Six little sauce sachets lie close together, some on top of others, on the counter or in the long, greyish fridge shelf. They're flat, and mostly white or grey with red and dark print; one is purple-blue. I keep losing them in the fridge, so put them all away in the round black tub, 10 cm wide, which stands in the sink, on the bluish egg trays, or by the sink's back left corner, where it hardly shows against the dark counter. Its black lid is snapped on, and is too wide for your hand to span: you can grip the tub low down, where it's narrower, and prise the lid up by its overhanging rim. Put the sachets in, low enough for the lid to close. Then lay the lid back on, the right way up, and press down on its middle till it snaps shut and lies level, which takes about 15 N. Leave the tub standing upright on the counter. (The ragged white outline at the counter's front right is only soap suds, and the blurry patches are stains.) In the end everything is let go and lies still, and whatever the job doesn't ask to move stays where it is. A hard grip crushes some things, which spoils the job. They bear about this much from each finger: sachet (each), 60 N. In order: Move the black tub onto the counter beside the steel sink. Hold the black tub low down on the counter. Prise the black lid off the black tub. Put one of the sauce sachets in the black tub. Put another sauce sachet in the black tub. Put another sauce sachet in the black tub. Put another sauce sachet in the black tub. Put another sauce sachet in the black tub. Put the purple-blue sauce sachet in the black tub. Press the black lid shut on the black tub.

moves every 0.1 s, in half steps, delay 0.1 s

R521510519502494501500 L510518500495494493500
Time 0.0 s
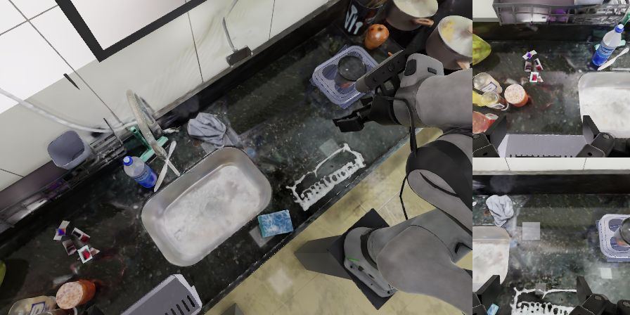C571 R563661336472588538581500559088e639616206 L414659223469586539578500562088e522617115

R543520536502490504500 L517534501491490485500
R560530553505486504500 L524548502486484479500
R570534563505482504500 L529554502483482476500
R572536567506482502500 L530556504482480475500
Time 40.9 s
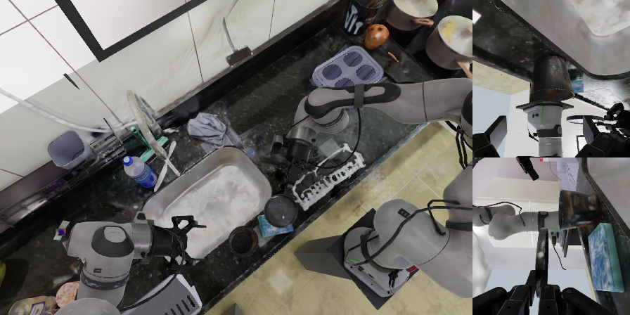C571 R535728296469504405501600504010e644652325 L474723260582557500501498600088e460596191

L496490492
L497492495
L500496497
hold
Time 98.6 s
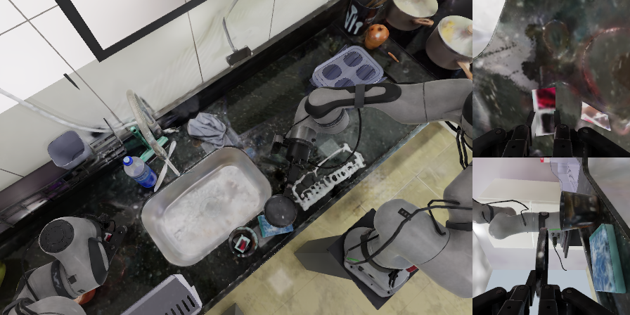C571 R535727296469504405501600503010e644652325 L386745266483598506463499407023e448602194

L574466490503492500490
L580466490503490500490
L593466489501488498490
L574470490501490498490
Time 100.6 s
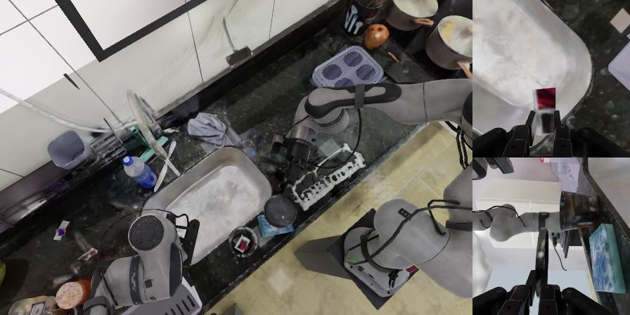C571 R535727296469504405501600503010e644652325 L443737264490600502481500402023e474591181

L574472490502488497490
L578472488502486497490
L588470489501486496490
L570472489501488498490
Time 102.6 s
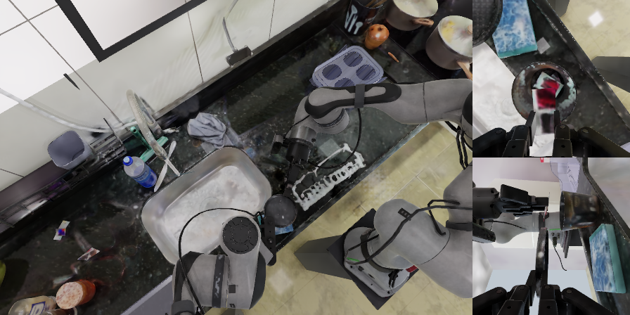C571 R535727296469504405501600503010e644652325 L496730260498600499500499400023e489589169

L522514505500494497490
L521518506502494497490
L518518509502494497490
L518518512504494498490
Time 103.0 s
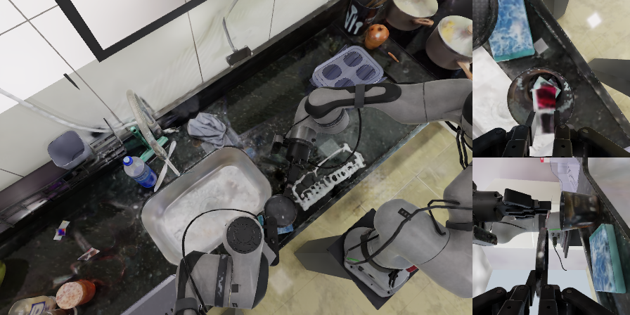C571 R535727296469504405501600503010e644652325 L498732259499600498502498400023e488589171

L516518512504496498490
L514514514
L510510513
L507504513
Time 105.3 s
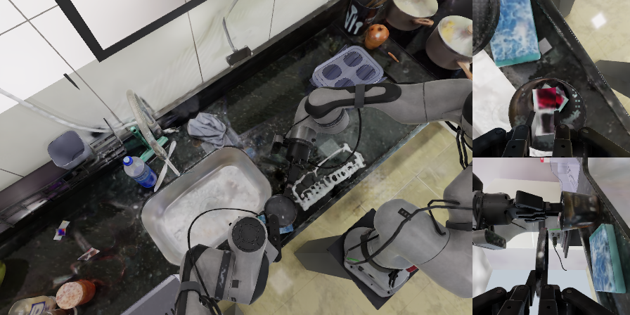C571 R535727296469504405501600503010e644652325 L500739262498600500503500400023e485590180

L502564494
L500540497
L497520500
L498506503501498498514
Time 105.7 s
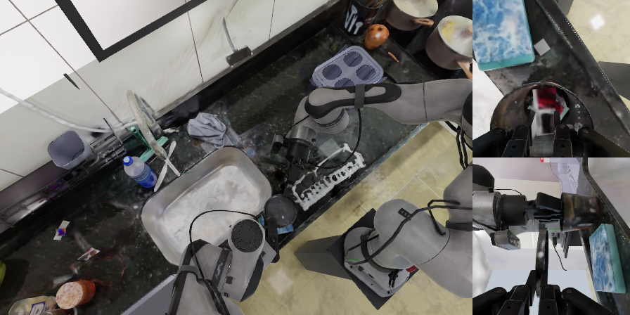C571 R535727296469504405501600503010e644652325 L501749261500600499504499400023e481593190

L498500503503500500511
L496500502502500501511
L494500501502500501505
L496500499
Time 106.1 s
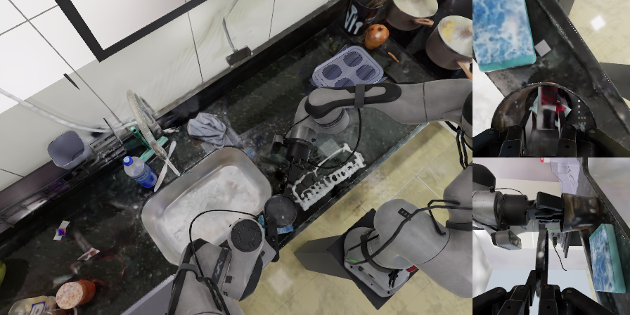C571 R535727296469504405501600503010e644652325 L501749261500600499504499400034e481593191

hold
hold
L501500496
L501500496
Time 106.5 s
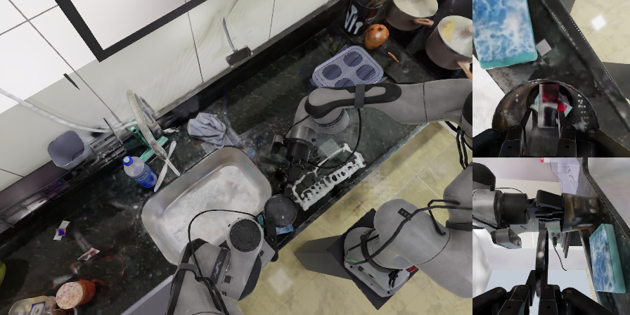C571 R535727296469504405501600503010e644652325 L500749262500600500504500400034e481593191

hold
hold
L498452496
L498404496
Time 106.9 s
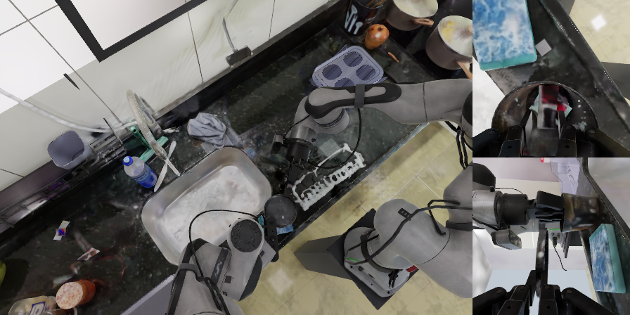C571 R535727296469504405501600503010e644652325 L500749262500600500504500400034e481593189

L485372496
L468354495501504506500
L441388494500504510500
L421428493499504514500
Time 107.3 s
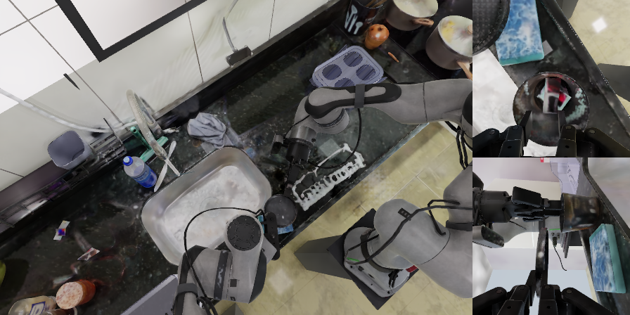C571 R535727296469504405501600503010e644652325 L499735263500600501506501400034e486590178

L411468490496504515500
L399494489493506515500
L393508489492506514500
L392510491492506514500
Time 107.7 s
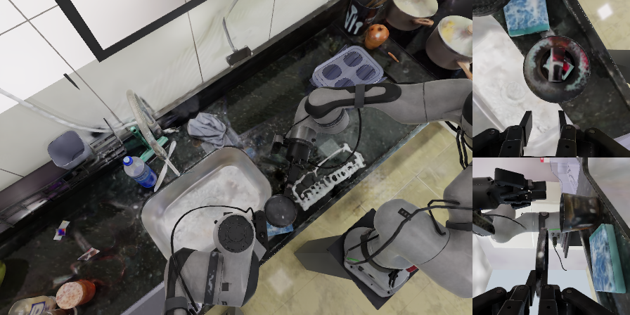C571 R535727296469504405501600503010e644652325 L487729263492600502506503400034e489589170

L419508492494504511500
L424512496494504511500
L422512499494504511500
L411514503496504512500
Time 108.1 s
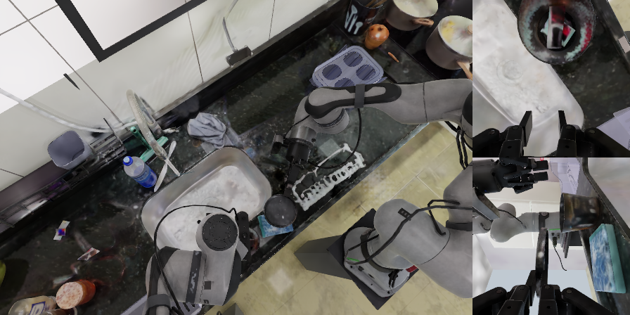C571 R535727296469504405501600503010e644652325 L473730263484599500505501400034e487589171

L427514505497502508500
L426514510498500509500
L422514512498500509500
L412514514498500512500
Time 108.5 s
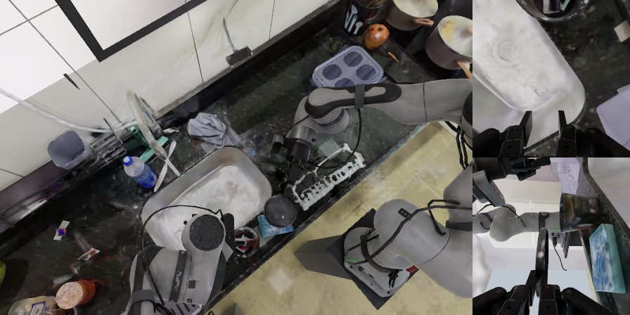C571 R535727296469504405501600503010e644652325 L461731262478598500503501400034e484589174

L429512515498500509500
L426514515498500509505
L422514517498500509505
L409514517498500512500
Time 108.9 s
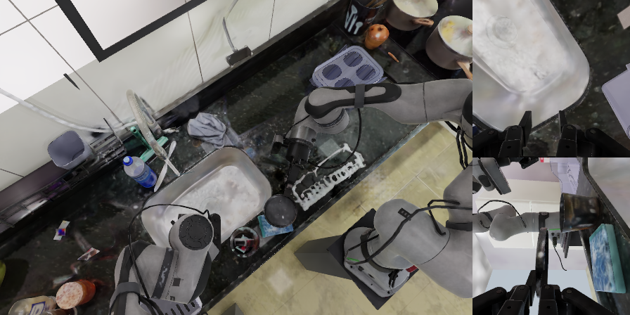C571 R535727296469504405501600503010e644652325 L449732262471596500503501400037e481590177

L425514517499500507500
L422514517499500507500
L418516519498500509500
L408516519498500512500
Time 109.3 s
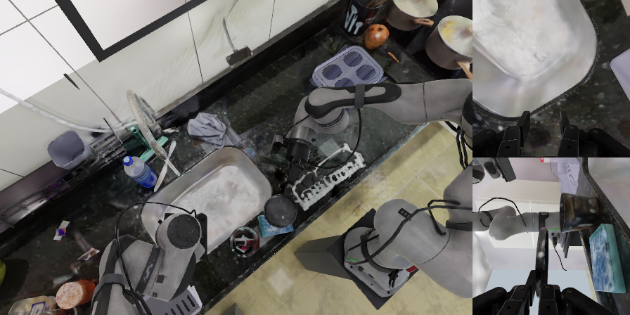C571 R535727296469504405501600503010e644652325 L437734263466594500503501400039e476590180

L425514517498500509500
L421516516498498509500
L415516517498498509500
L402514517498500512500
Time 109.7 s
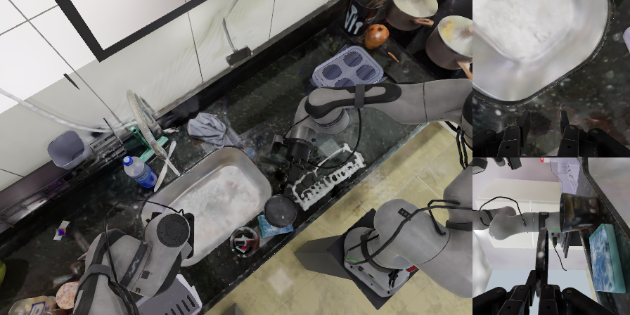C571 R535727296469504405501600503010e644652325 L426735264460592500502501400039e470592184

L419514515497500510500
L416514515497498510500
L411516516497498510500
L401514516497498513500
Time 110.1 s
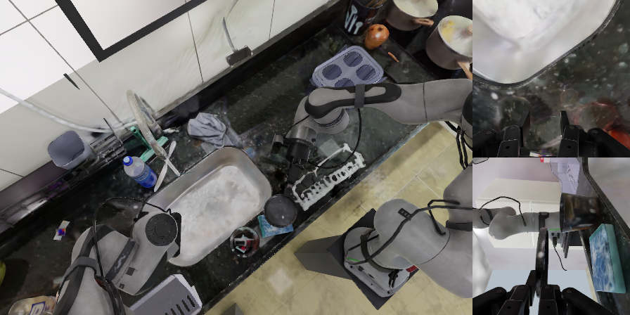C571 R535727296469504405501600503010e644652325 L415737265455589500502501400039e465594187

L414514511496498512500
L412514511496498512505
L406514512496498515505
L396514512495498516500
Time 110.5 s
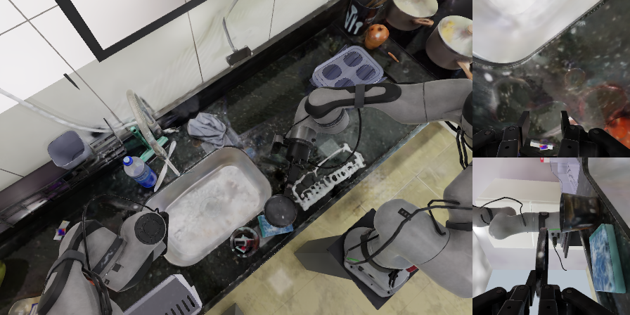C571 R535727296469504405501600503010e644652325 L403738266450587500502501400042e459596190

L413512510496498512500
L410514510496498512500
L404514511496498515500
L393514512498498516500
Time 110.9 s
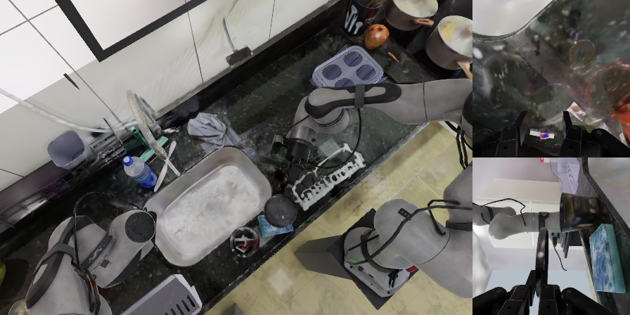C571 R535727296469504405501600503010e644652325 L391739266445583500502501400044e454599193

L412514511497498513500
L410516510497498510500
L404518511497498510500
L393518512497498510500
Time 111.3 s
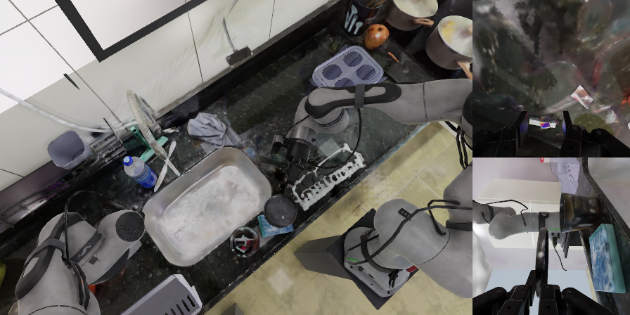C571 R535727296469504405501600503010e644652325 L380741267440580500501501400044e449602196

L410516510497498508500
L407520511
L404522511
L399522511
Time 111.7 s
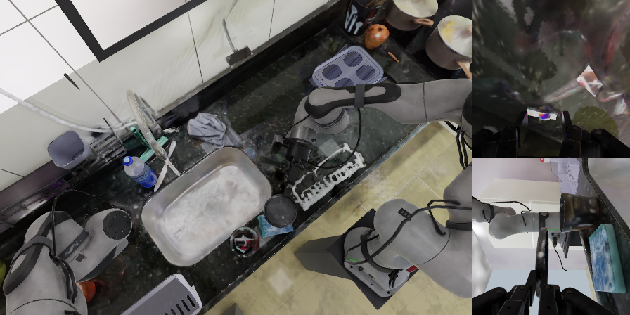C571 R535727296469504405501600503010e644652325 L368743268437578499503501400044e444607198

L412522511
L422526512
L434530512
L442530512
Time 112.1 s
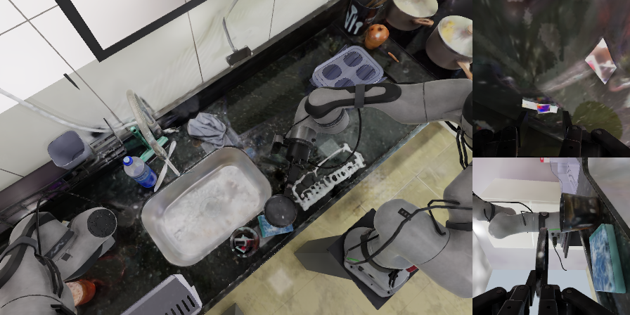C571 R535727296469504405501600503010e644652325 L357745268436577498504501400044e439611200

L450526511497504498500
L454522509
L460518509
L463516509497506498500
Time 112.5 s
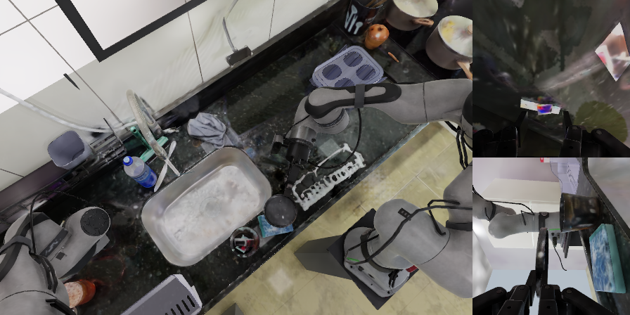C571 R535727296469504405501600503010e644652325 L351748268437577498505501400044e436615201

L464516507497506498500
L465516505
L466516504
L472512503
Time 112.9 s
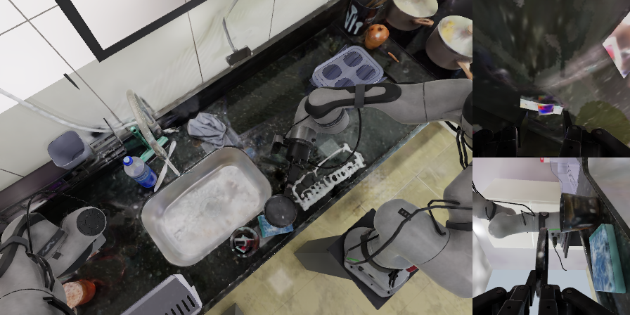C571 R535727296469504405501600503010e644652325 L349750269437577498504501400044e434617202

L476508504
L481506505
L482504503
L483504502
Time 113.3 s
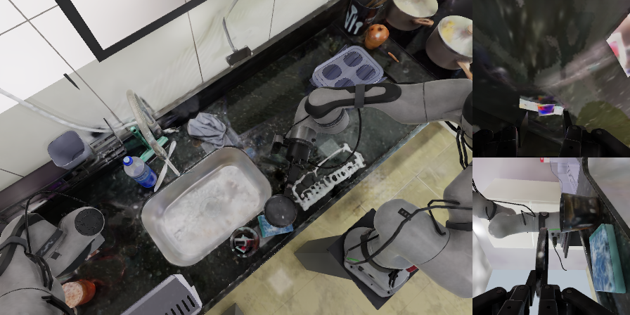C571 R535727296469504405501600503010e644652325 L347750269437578498504501400044e433618202

L483504502
L486504502
L492506501
L498504503
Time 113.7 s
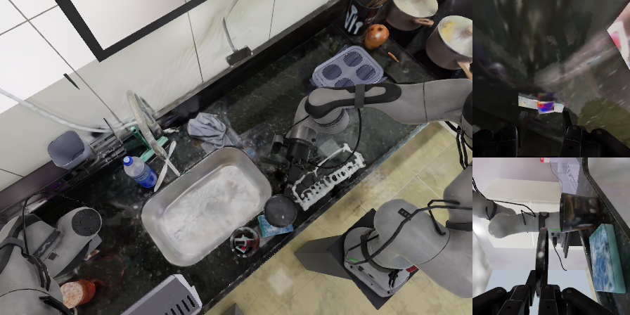C571 R535727296469504405501600503010e644652325 L345750269437577498502500400044e432618202

L503502505
L505500504
L504498501
hold
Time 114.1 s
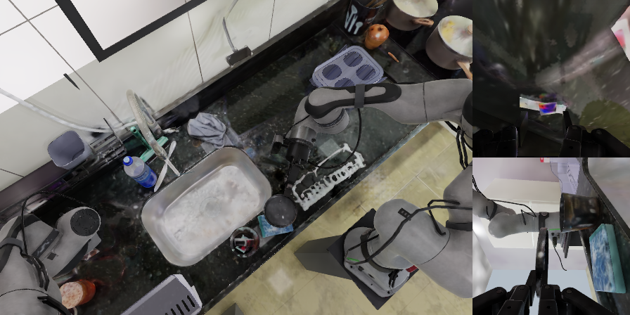C571 R535727296469504405501600503010e644652325 L345751270437578499501500400044e431619202

L501498496
L501498496
L501498496
L501498496
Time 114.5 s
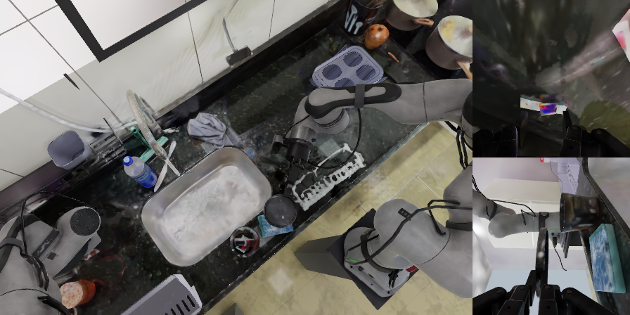C571 R535727296469504405501600503010e644652325 L345751270438578499502500400044e431619202

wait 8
L495502496499502502500
L491506493499506502500
L489508494499506502500
L487512494
L486518499
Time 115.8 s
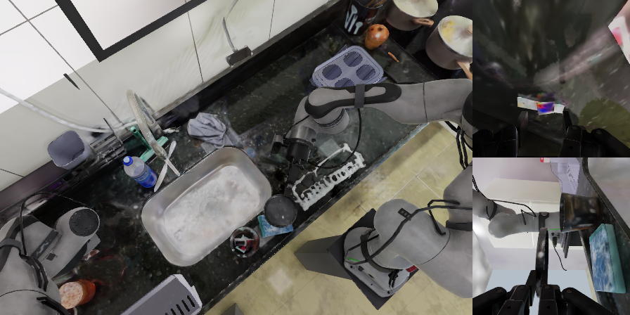C571 R535727296469504405501600503010e644652325 L344751269437578498501499400044e431619202

L485522503
L482524506
L484520510504506501500
L484516513504506501500
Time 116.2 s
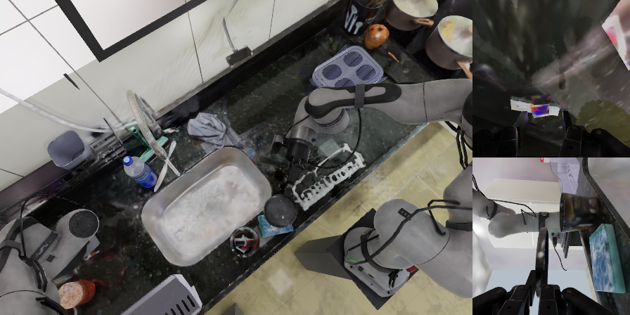C571 R535727296469504405501600503010e644652325 L344753267438578497501498400044e430620202

L486512514504506501500
L488510516504504501500
L488510516504504501500
L488510516504504501500
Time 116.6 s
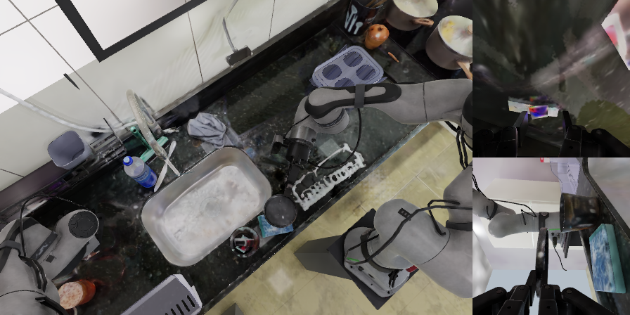C571 R535727296469504405501600503010e644652325 L343753267437578497501498400044e430620202

L490510513504504501500
L493508509
L498506506
L499502504
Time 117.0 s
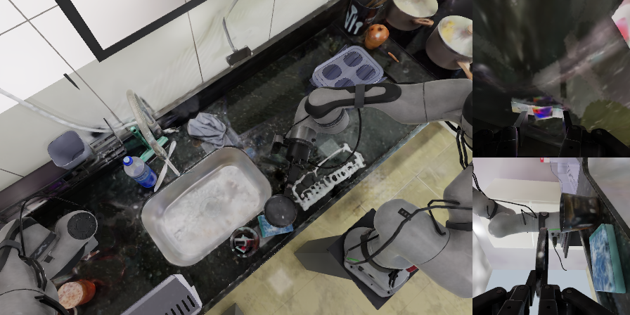C571 R535727296469504405501600503010e644652325 L342755268437578500499499400044e429622203

hold
L502496501
L503496500
L503496500
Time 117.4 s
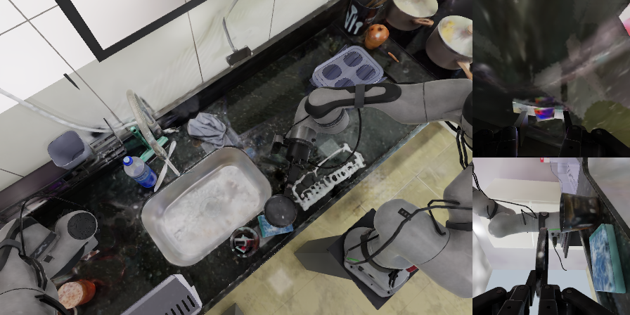C571 R535727296469504405501600503010e644652325 L341755269437578500499500400044e428622203

L503496500
L504496498
L502496497
L502496497
